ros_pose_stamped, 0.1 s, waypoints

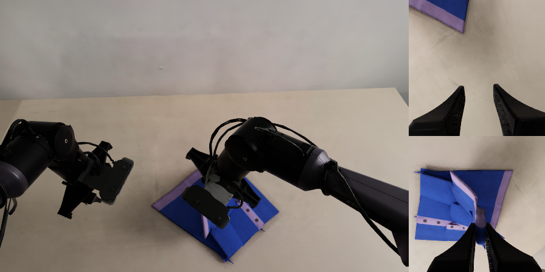R 266 -4 174, 16 20 -97, 58 77 26, 11. L 286 247 153, 11 -6 -99, -92 38 -12, 38. Camera 9 28 704, 60 -3 -80, -5 -100 0
right_pose: {position: {x: 0.2658, y: -0.0037, z: 0.1743}, orientation: {x: 0.317, y: 0.939, z: 0.122, w: 0.047}}
right_gripper: {position: 0.0114}
left_pose: {position: {x: 0.2856, y: 0.2474, z: 0.1533}, orientation: {x: -0.556, y: 0.829, z: -0.054, w: 0.029}}
left_gripper: {position: 0.0380}

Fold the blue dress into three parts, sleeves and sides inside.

right_pose: {position: {x: 0.2441, y: -0.0664, z: 0.2008}, orientation: {x: 0.344, y: 0.928, z: 0.135, w: 0.054}}
right_gripper: {position: 0.0000}
left_pose: {position: {x: 0.2873, y: 0.1894, z: 0.1360}, orientation: {x: -0.482, y: 0.876, z: -0.025, w: 0.011}}
left_gripper: {position: 0.0377}
